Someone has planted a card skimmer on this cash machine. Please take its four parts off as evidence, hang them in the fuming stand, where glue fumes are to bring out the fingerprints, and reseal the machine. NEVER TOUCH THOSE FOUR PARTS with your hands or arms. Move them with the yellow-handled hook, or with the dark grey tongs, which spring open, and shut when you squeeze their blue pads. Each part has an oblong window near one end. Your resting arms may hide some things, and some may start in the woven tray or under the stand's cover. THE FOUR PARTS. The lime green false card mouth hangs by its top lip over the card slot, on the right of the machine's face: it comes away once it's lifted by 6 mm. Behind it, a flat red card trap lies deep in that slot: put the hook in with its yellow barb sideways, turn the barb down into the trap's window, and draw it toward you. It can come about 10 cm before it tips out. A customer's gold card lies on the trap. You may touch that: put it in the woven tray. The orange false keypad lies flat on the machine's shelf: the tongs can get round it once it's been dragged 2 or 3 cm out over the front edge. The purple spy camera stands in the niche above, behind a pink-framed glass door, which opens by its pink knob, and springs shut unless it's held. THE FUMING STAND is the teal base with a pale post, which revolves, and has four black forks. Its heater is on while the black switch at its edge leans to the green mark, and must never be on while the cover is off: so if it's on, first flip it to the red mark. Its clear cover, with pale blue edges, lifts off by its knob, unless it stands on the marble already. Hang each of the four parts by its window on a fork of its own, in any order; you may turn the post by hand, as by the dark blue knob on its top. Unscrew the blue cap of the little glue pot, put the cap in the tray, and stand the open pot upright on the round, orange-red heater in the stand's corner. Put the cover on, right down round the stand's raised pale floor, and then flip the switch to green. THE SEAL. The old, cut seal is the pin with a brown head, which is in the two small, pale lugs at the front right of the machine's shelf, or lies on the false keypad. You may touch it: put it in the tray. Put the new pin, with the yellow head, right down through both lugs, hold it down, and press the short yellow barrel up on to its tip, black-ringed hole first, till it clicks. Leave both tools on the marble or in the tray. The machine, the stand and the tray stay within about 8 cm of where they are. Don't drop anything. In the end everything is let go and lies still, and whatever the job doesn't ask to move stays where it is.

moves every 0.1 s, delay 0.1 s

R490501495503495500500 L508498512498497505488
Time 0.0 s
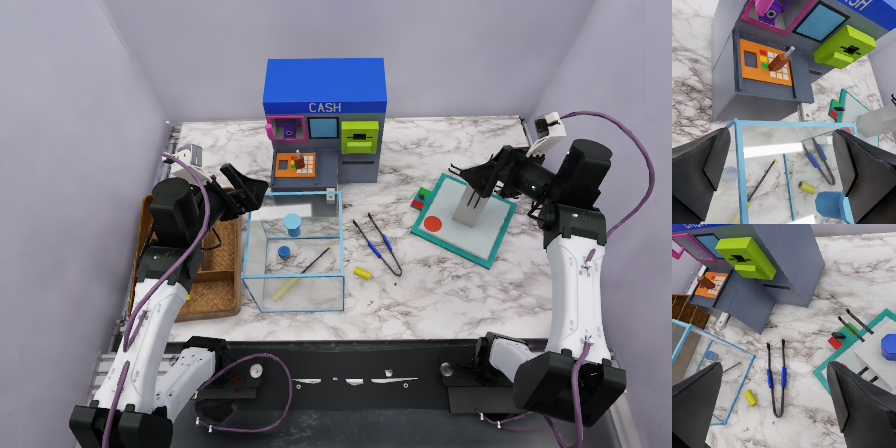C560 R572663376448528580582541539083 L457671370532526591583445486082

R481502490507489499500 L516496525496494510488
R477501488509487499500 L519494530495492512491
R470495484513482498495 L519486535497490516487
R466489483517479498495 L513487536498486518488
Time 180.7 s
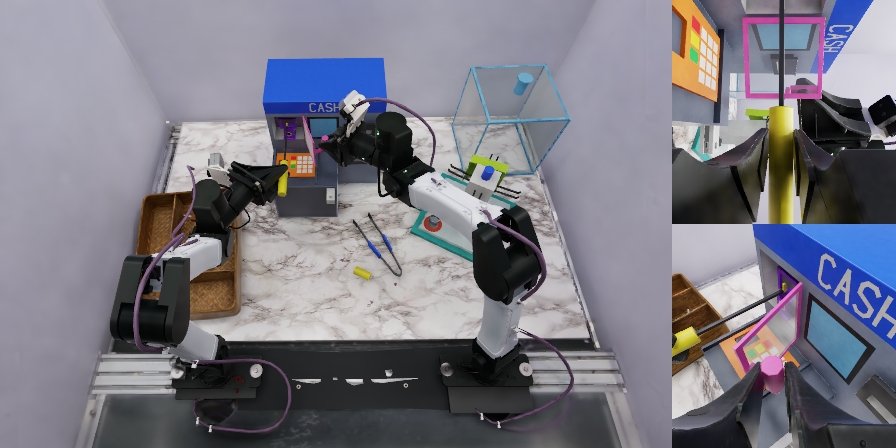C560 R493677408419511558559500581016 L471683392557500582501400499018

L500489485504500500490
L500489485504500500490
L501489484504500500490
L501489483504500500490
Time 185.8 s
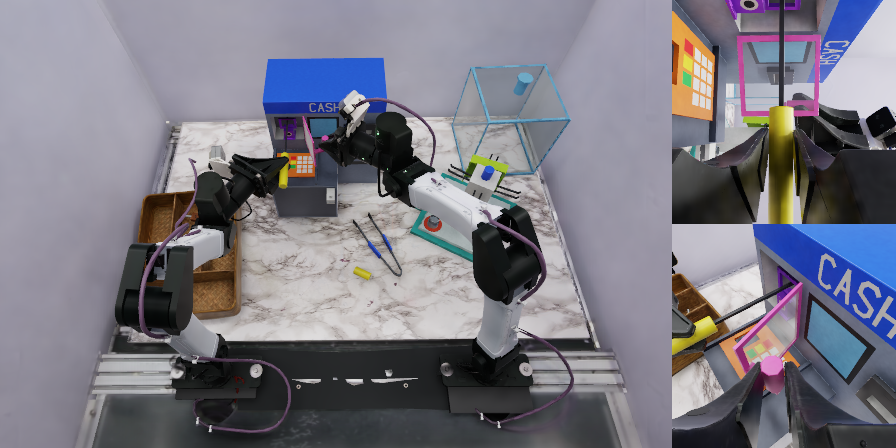C560 R493677408419511558558500581016 L472683398556498583500400498018

L501499503500502501490
L501496501501502501490
L501495500
L502498499
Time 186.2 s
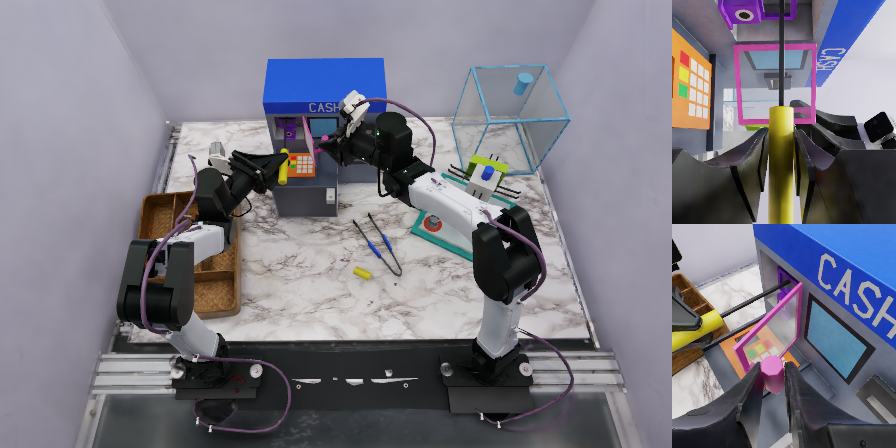C560 R493677408419511558558500581016 L471682400556497583500400497018

L503502497
L502503497
L502503497
L502503497
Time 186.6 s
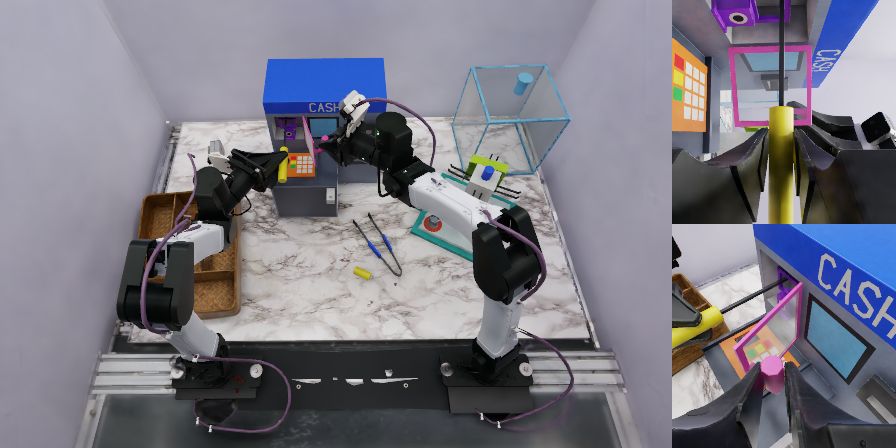C560 R493677408419511558558500581016 L471681400556497583500400496018

L502503497
L502503498
L501503499
L501502499
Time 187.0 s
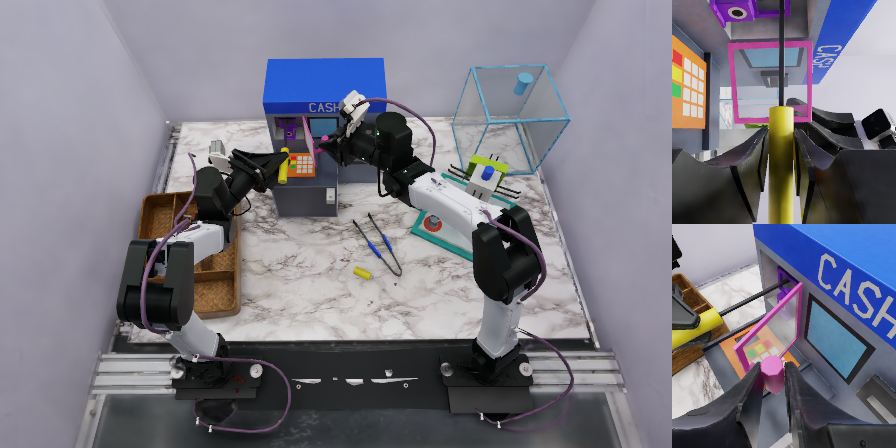C560 R493677408419511558558500581016 L472681399558497582500400496018

L500502500
hold
hold
hold
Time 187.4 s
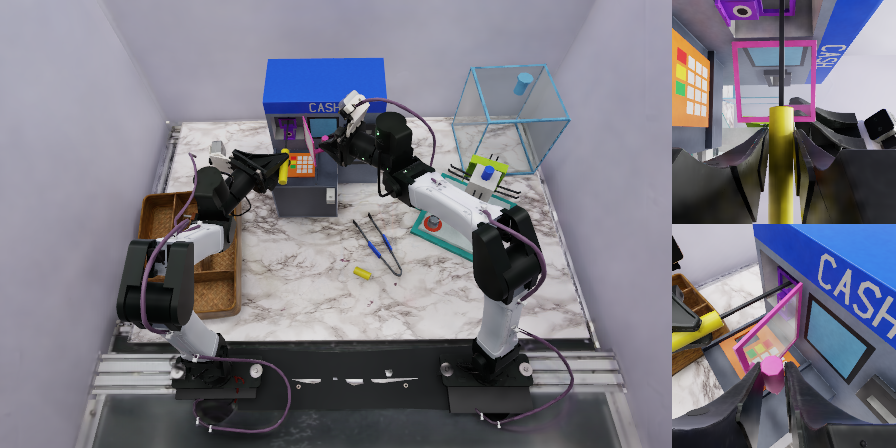C560 R493677408419511558558500581016 L472682399558498582500400497018

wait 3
L500496497
L499494494501499499490
L499491491
L499488489502499499490
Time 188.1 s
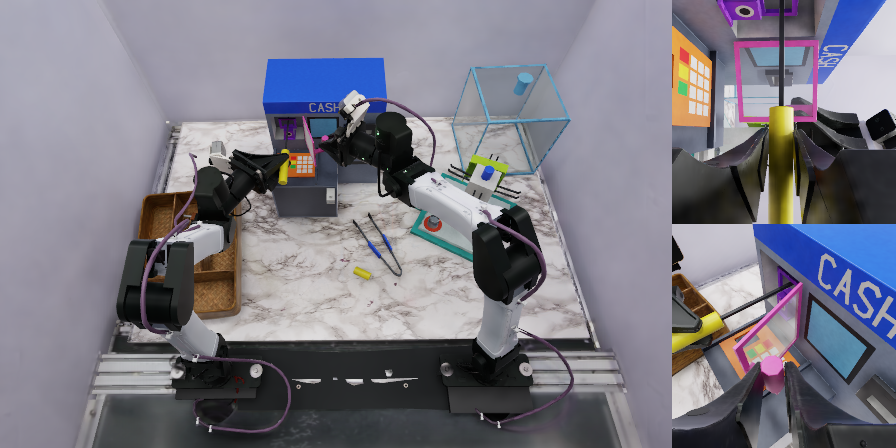C560 R493677408419511558558500581016 L472682399558498582501400497018

L499491490
L499497492
L499504494
L499505495
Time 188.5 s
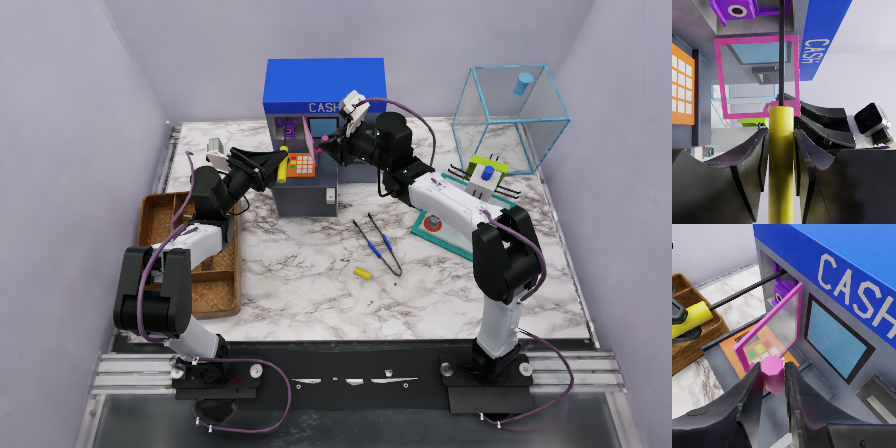C560 R493677408419511558558500581016 L472678398558496581501400494018

L499505495
L499504495
L498503496
L498499498
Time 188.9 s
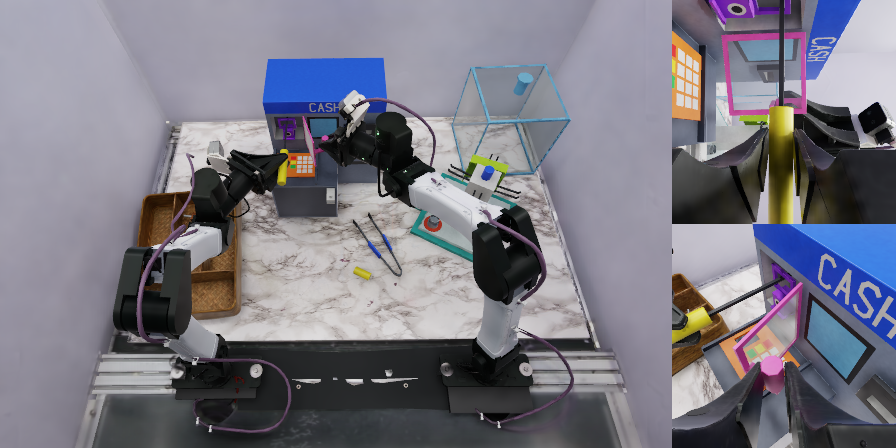C560 R493677408419511558558500581016 L472680397558497582501400496018

L499497499
L500498500
L500499496
L499500493
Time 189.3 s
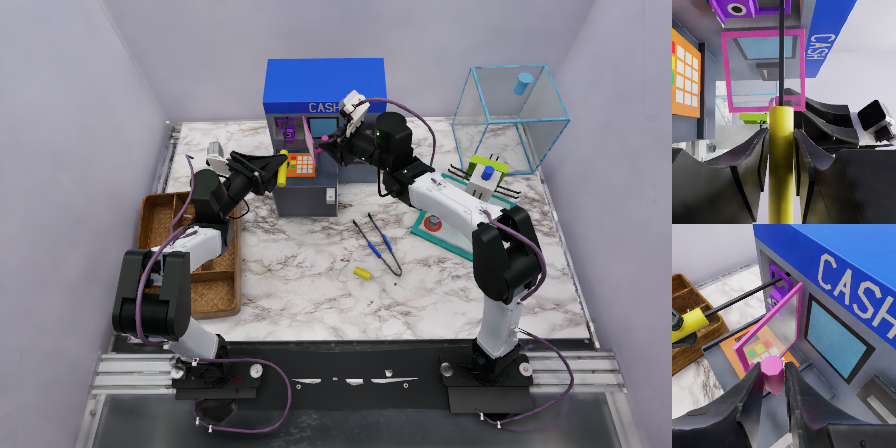C560 R493677408419511558558500581016 L472679396558497582501400496018

L499499490
L499497489
L500497489
L500499489
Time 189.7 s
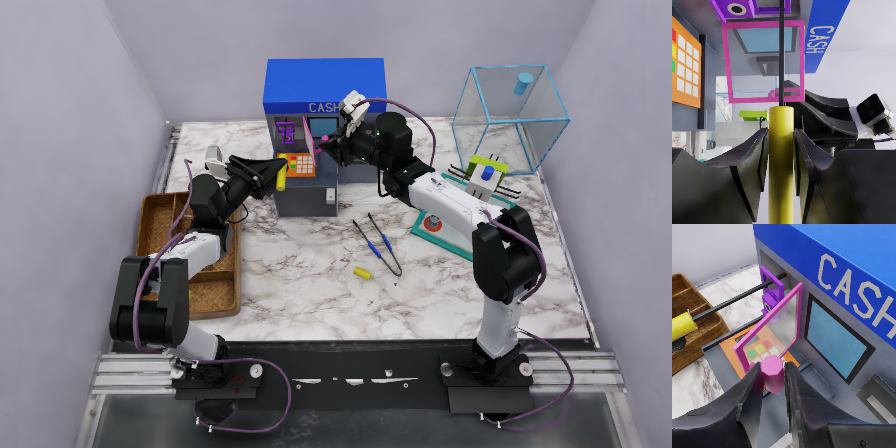C560 R493677408419511558558500581016 L471679393558497582500400496018

L500500490
L500501490
L501502490
L501503489
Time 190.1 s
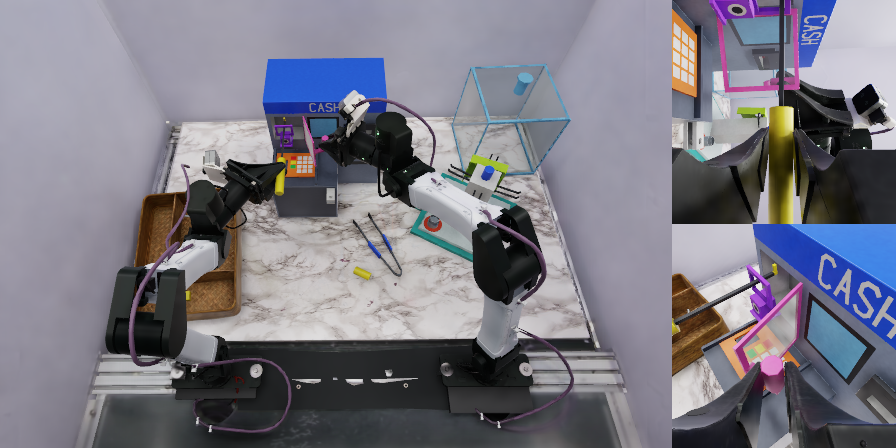C560 R493677408419511558558500581016 L471678389557495582500400494018

L502503489
L502503489
L502503488
L503503488
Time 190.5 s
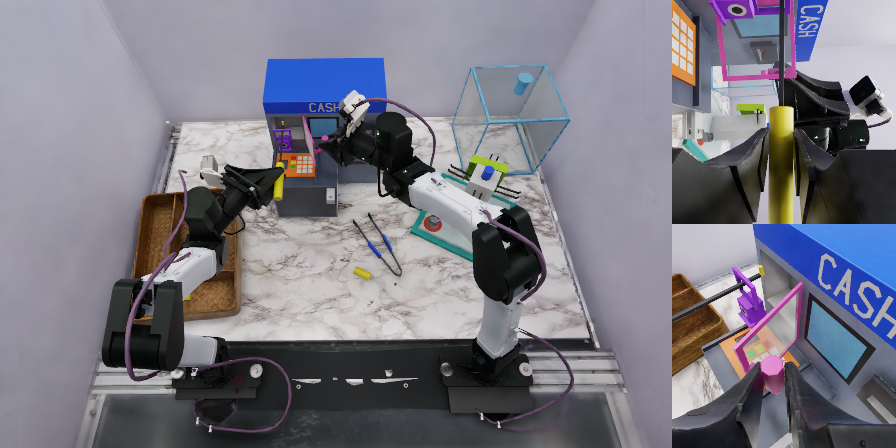C560 R493677408419511558558500581016 L470677386557495582500400494018

L503505491
L504504492
L504505493
L504505492
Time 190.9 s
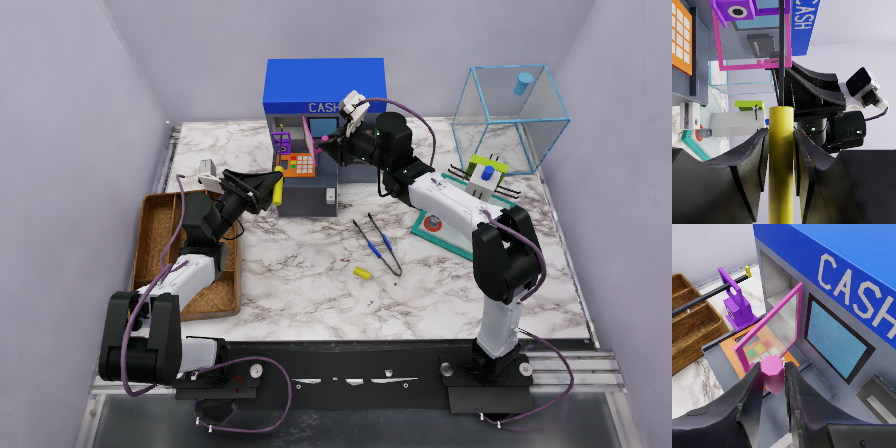C560 R493677408419511558558500581016 L470677382557495582500400493018

L504504491
L503504492
L503505495
L503506498
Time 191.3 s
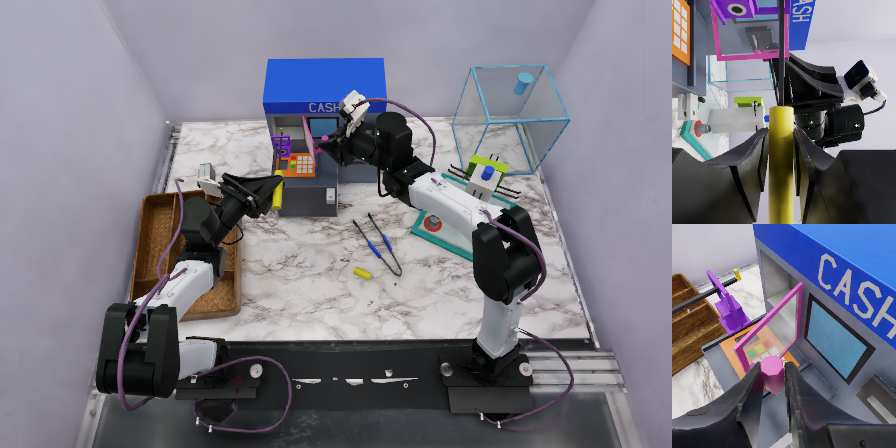C560 R493677408419511558558500581016 L470676379557494582500400493018

L503507500
L503507501
L503507501
L503506501
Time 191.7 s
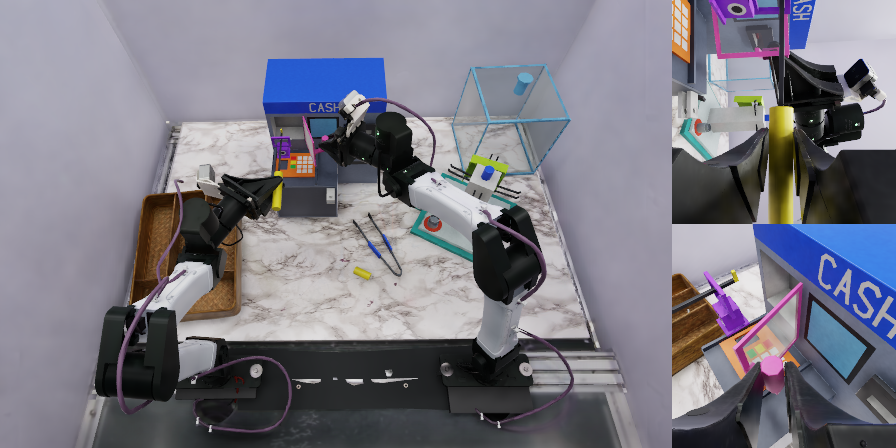C560 R493677408419511558558500581016 L470676379557495582500400494018

L503506501
L502505501
L501504501
L500504501
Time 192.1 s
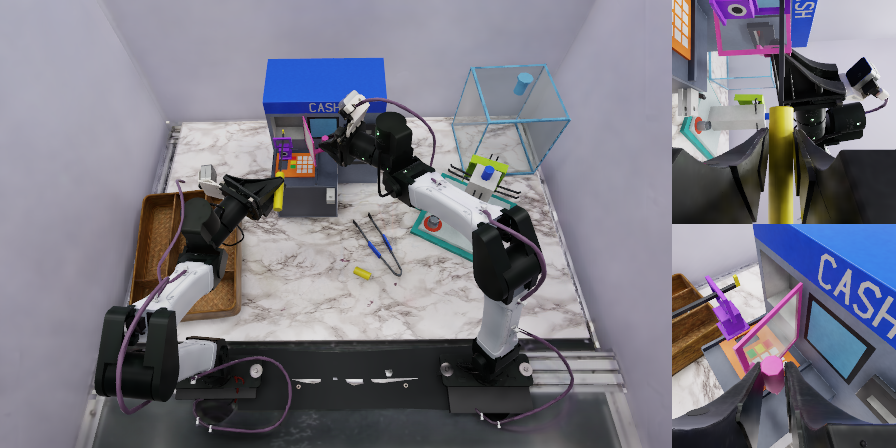C560 R493677408419511558558500581016 L471676379557495582500400494018

L500504501
L500503501
L500502501
hold
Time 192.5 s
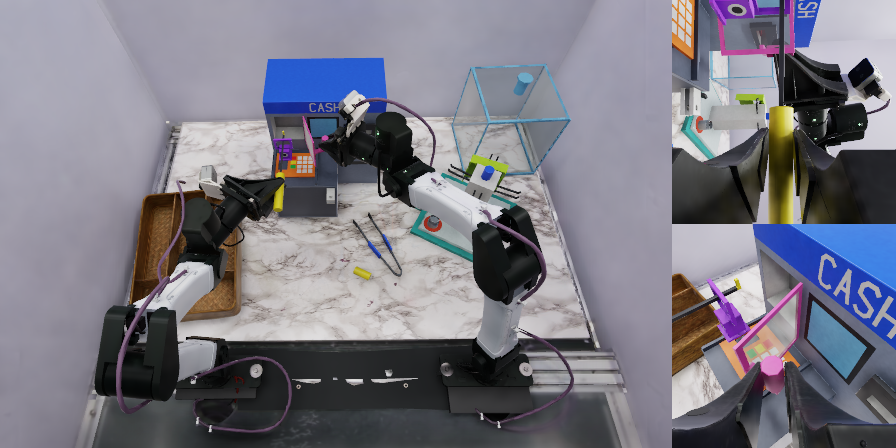C560 R493677408419511558558500581016 L471677379557496582500400495018

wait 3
L494499499500499500490
L487499498500498500490
L477499495499496500490
L470497493498495500490
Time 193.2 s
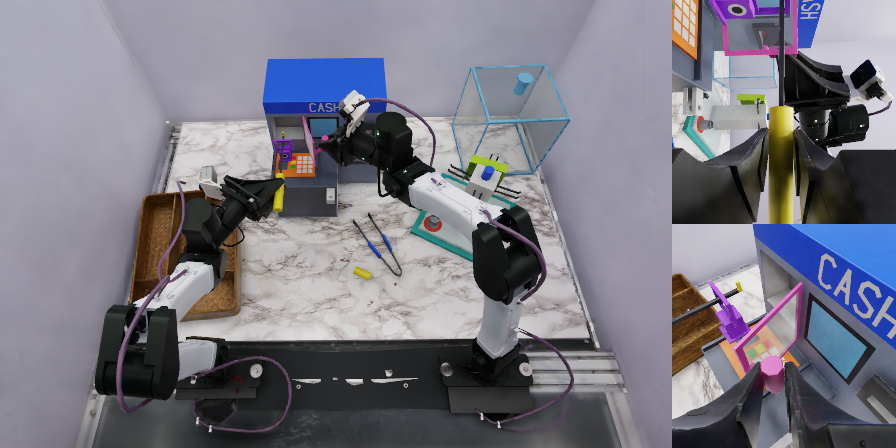C560 R493677408419511558558500581016 L470678379556497583500400497018

L466493489499495500490
L466490486499496500490
L464493485498497501490
L462497484496497501490
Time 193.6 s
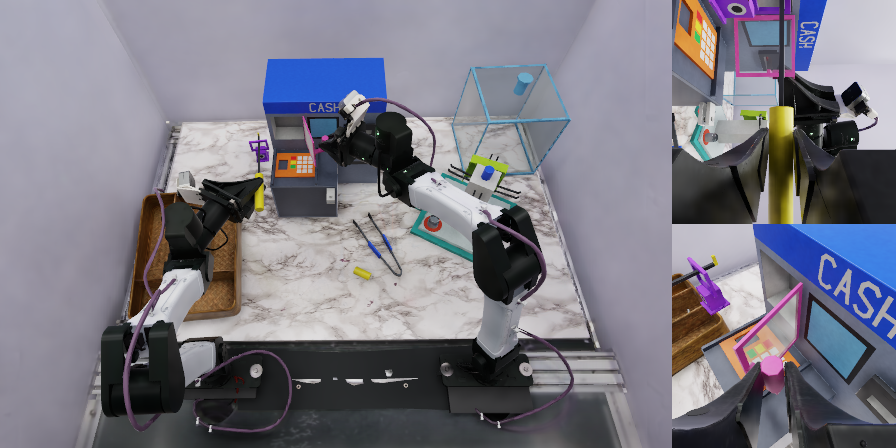C560 R493677408419511558558500581016 L458677379548499588500400498018

L460499483496497500490
L460499483496497500490
R492500495500502500500 L476498485
R483501490500505500500 L492498488498503501490
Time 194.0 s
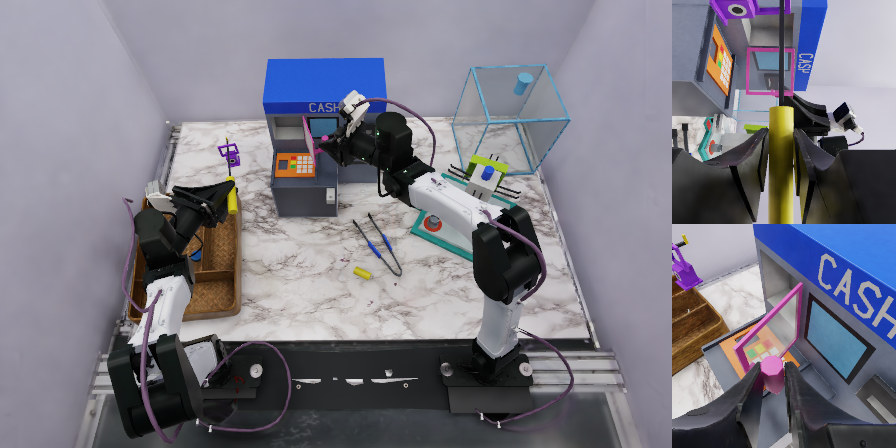C560 R493677408419511558558500581016 L443677376538502592499400502018

R476501489500508500500 L504496491500505501490
R472501490500511501500 L507495493501506502490
R474501496500512501500 L506493494502505502490
R473501499499511501500 L505492495503504502490
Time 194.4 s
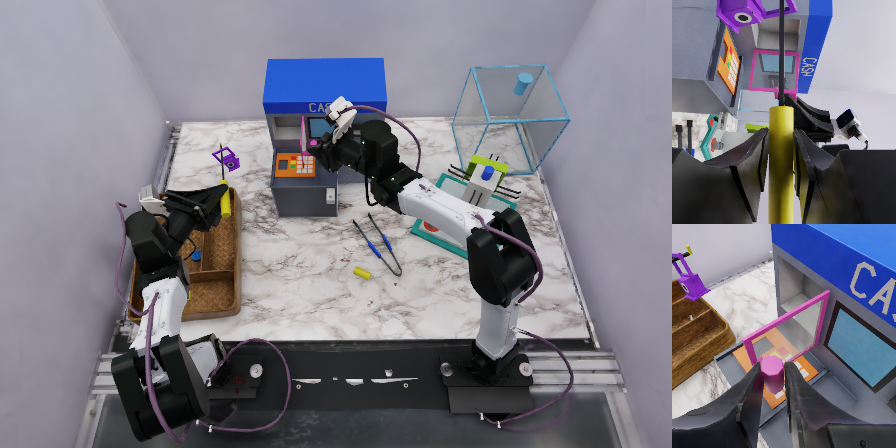C560 R485677405423511562563499578016 L441678375539504592498400506018

R470501502499510500500 L503492496503503502490
R468501505499510500500 L501492498503501502490
R470501510498511499500 L500494499502501502490
R472501513498511499500 L500495501
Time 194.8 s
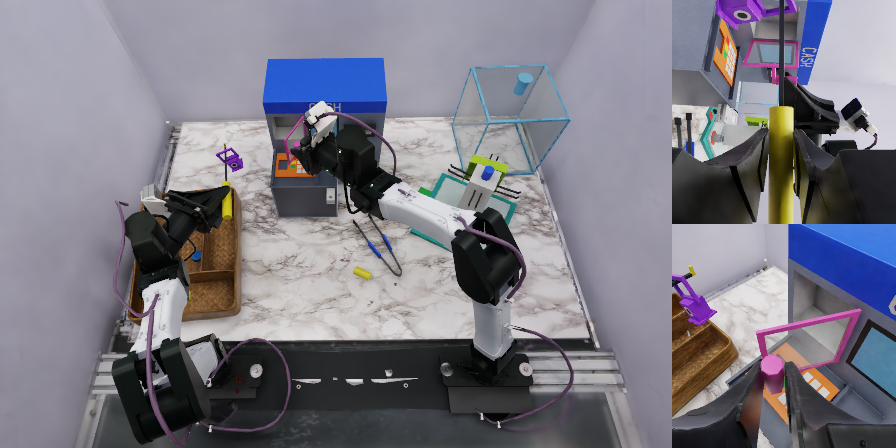C560 R476676404428509568568499573016 L443677373542504591499400505018

R475501516498511499500 L499496502
R477502518498511499500 L499497502
R481501520498511499500 L499499501
R485502520498510499500
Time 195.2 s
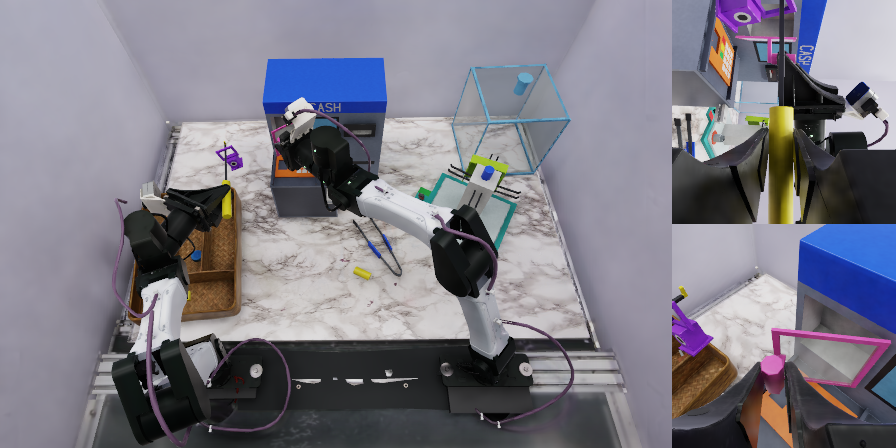C560 R467676409433509574574499567016 L443676373543503590500400503018

R489502518498509499500
R495502512498507499500
R497502510498506499500
R498503509497505499500
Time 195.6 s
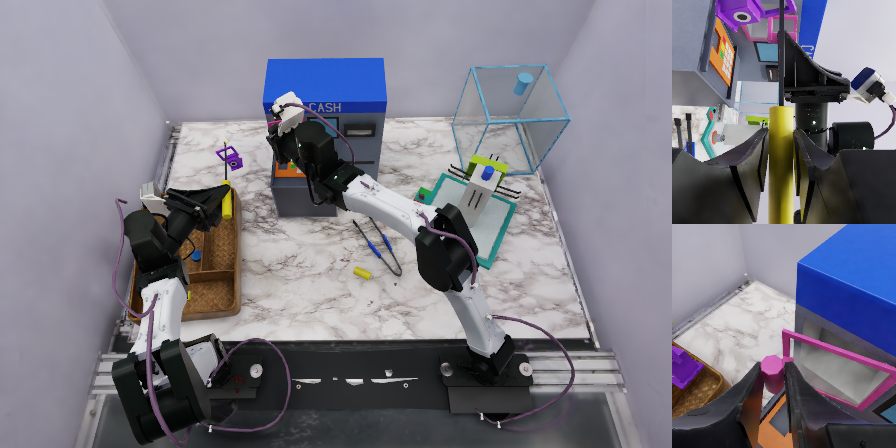C560 R462676414438509578578499562016 L443676373543503590500400503018

R497502510498505499500
R497502511498505499500
R497502510498505499500
R497502510498505499500
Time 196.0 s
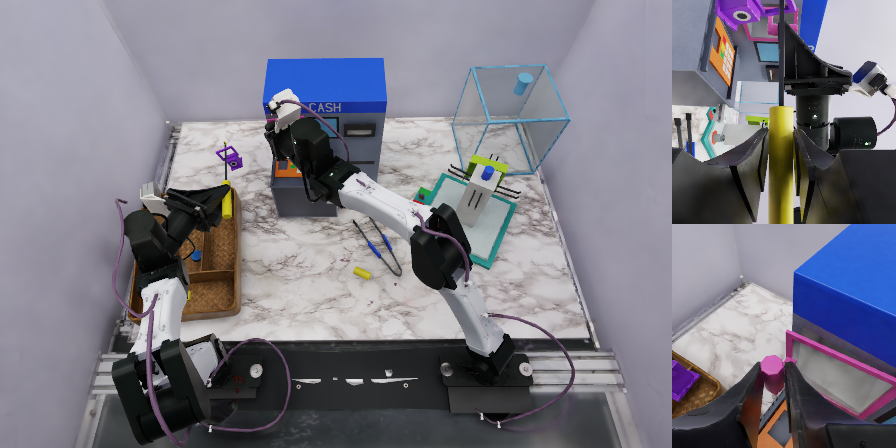C560 R461676416440509580580499560016 L443676373543503590500400503018

R498503508498505499500
R500503505498504499500
R501503502498503499500
R501502501498502499500
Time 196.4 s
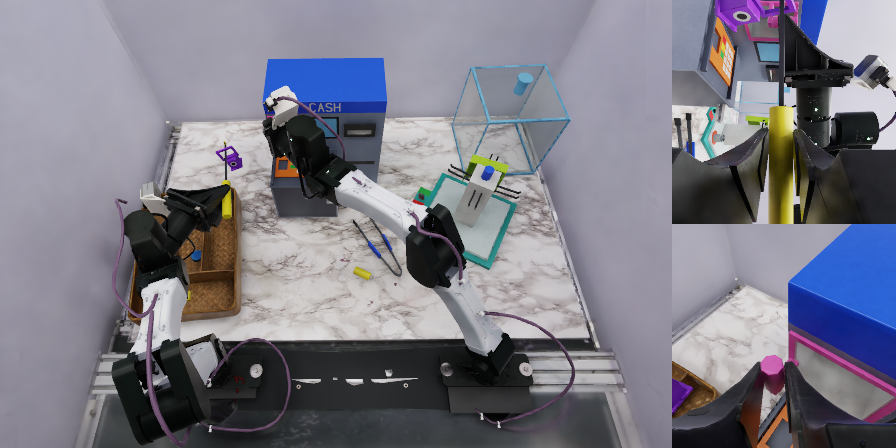C560 R460676419442510581581499558016 L443676373543503590500400503018

R501503501498502499500
R501503501498502499500
R501503501
R501502501
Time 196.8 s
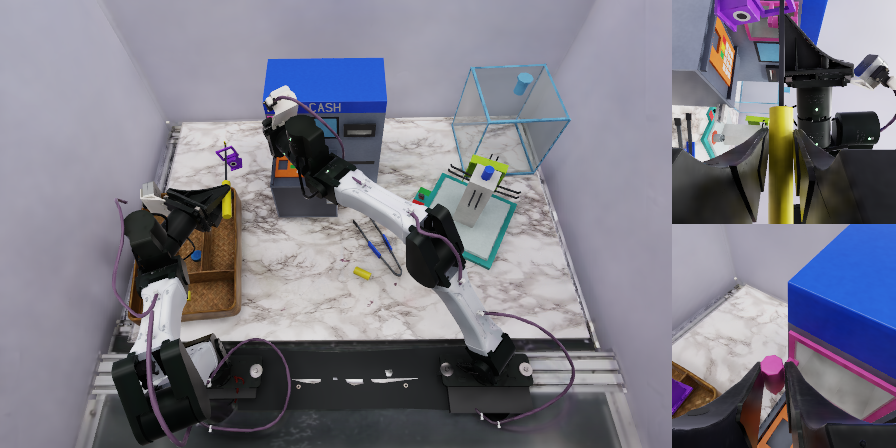C560 R460676419443510581582500558016 L443676373543503590500400503018

R501503501
R501502501
R501503501
R501502501
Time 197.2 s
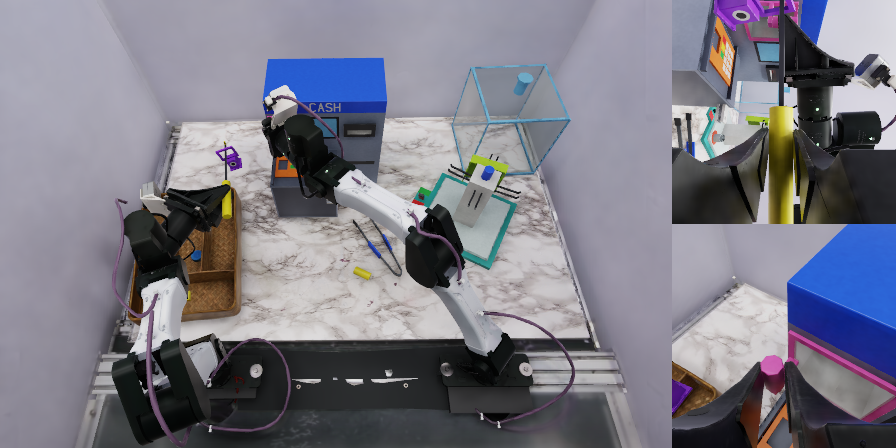C560 R460676419443511582582500557016 L443676373543503590500400503018

R501502501
R500502501
R500502500
R500502500
R500502500
hold
R500502500
R500502500
R500502500
R500502500
R499502500
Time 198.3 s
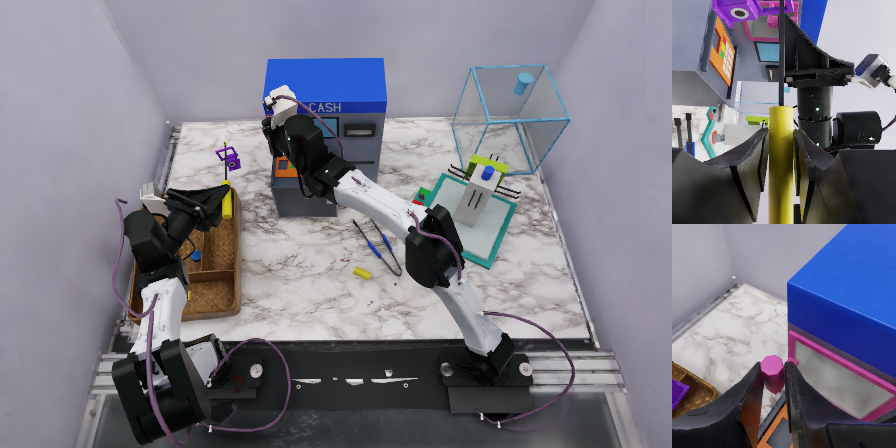C560 R460676419443511582582500557016 L443676373543503590500400503018

hold
hold
hold
hold
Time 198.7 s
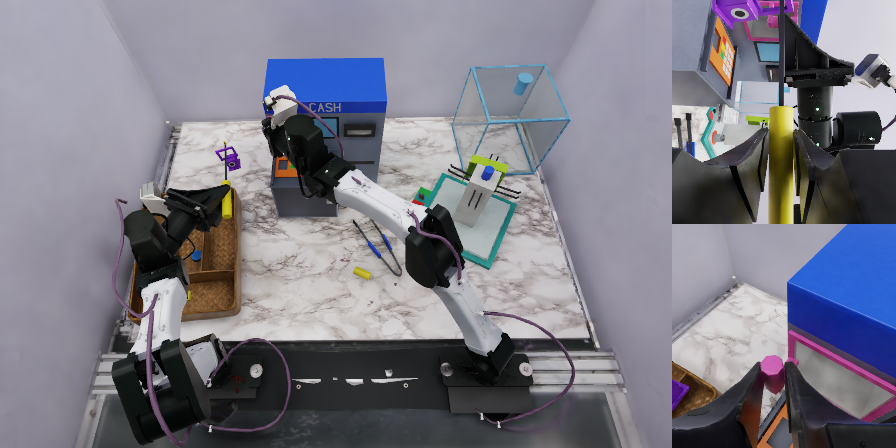C560 R460676419443511582582500557016 L443676373543503590500400503018

R500502500500500500525
R500502500500500500525
R500499500500500500521
R499483499503499504500
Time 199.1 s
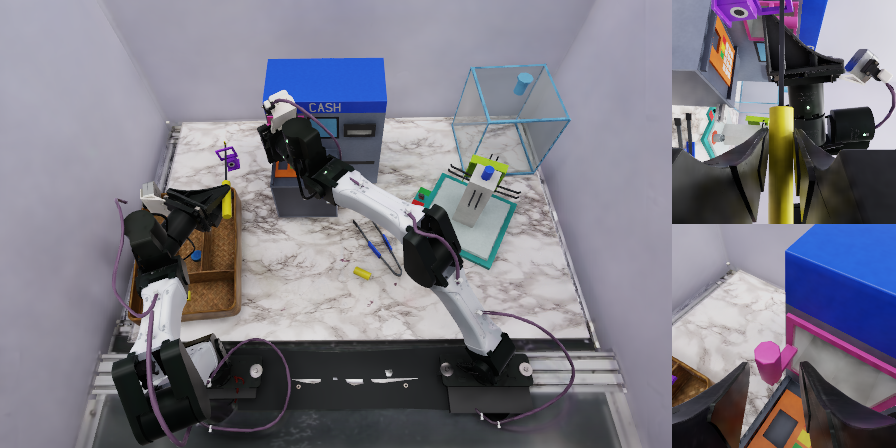C560 R461683419445518582583498556039 L443676373543503590500400503018

R499469498506499506500
R499466499507499507500
R499466499507499507500
R500468499506499507500
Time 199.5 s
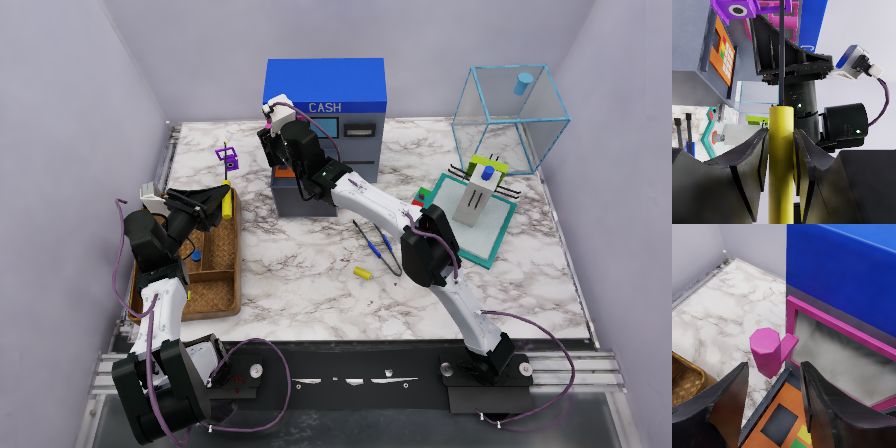C560 R461685419445519582583498556040 L443676373543503590500400503018

R501472498505499506500
R501476497504499504500
R502481497502499503500
R501489497
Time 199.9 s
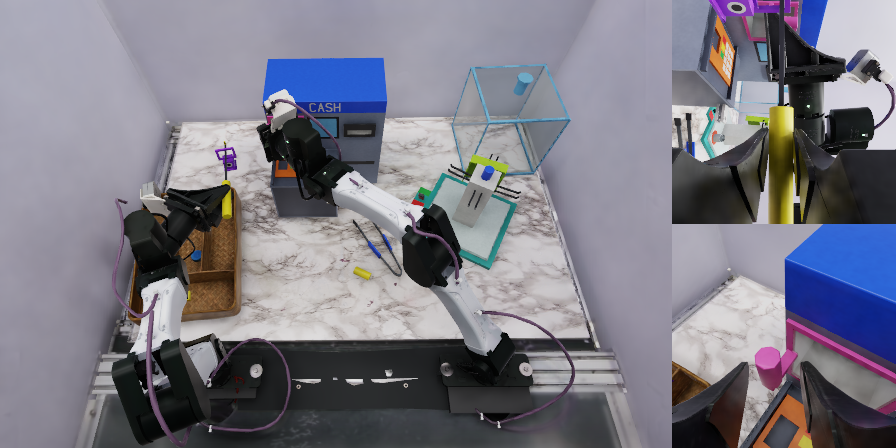C560 R460679419445513582583499556040 L443676373543503590500400503018

hold
R498508499
R498512500
R498512500
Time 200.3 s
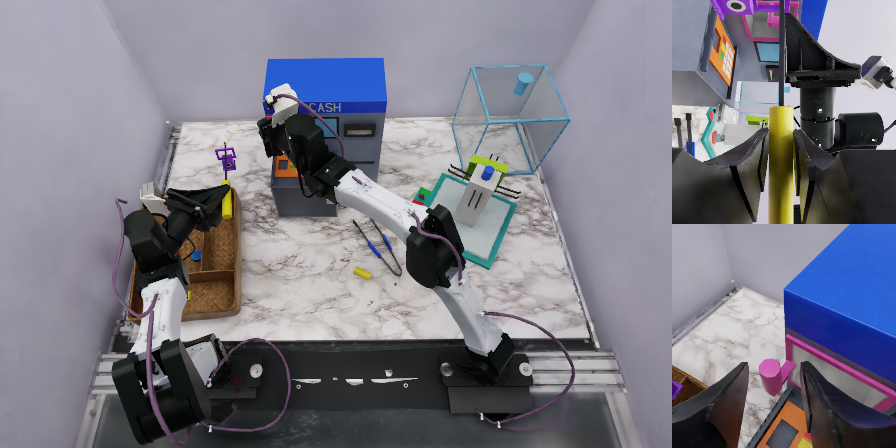C560 R461675419444510582583500556040 L443676373543503590500400503018

R499511501
R499511500
R499511501
R499511501
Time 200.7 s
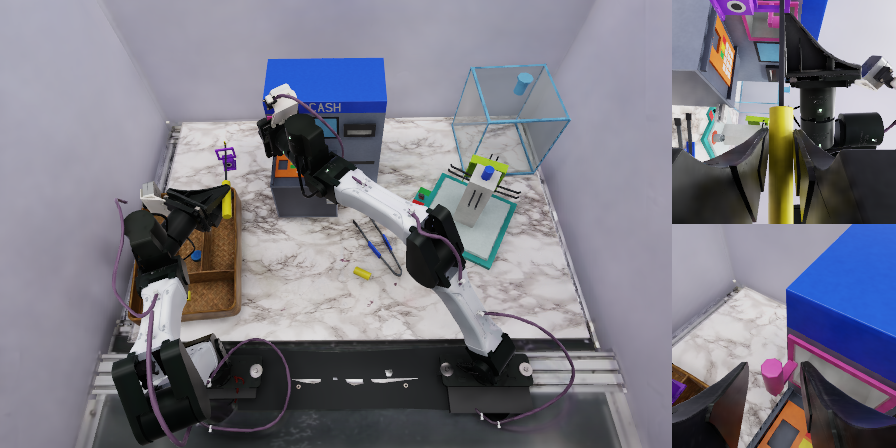C560 R461675419444510582582500557040 L443676373543503590500400503018

R499510501
R499509501
R499508501
R499507501
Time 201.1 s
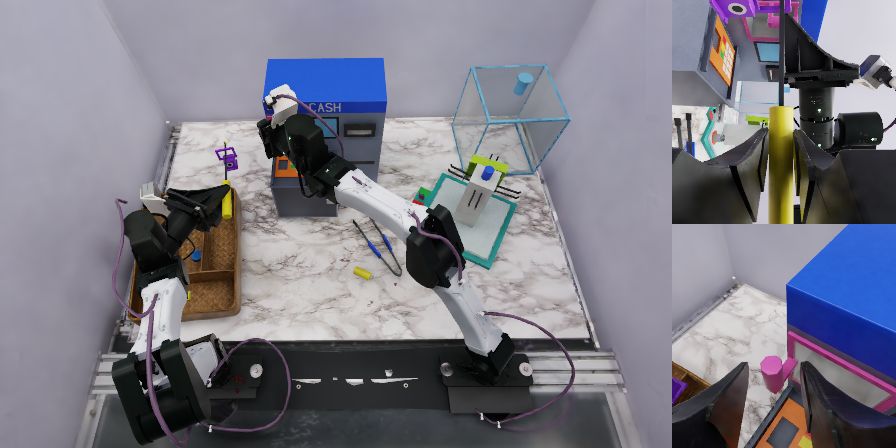C560 R461676418444511582582500557040 L443676373543503590500400503018

R499506501
R499506501
R499506501
R499506501
R499505501
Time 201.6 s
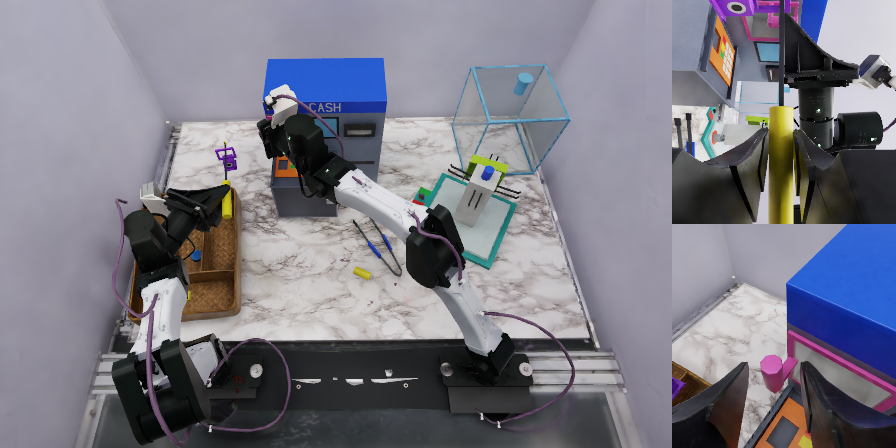C560 R461676418444511582582500557040 L443676373543503590500400503018

R499504501
hold
hold
R500497500
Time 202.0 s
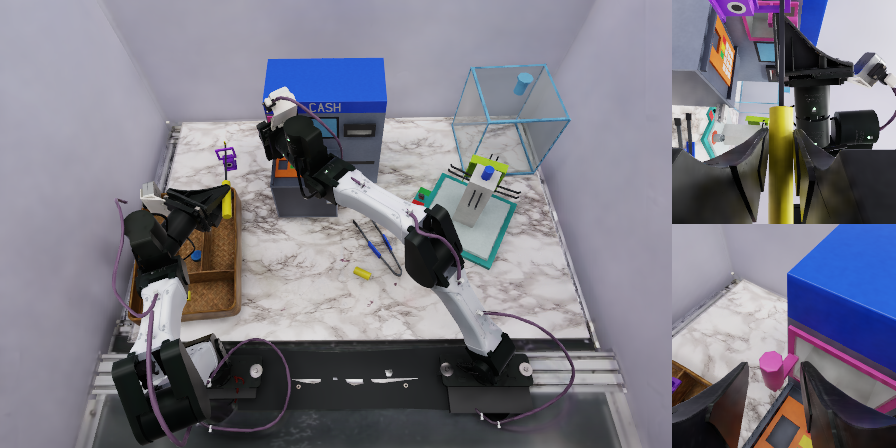C560 R460678419444512582582499557040 L443676373543503590500400503018

R500497500
R501497500
R501497500
R501497500
R503497496
R506496492
R508495488
R511483486502501502500
R513462485506501505500
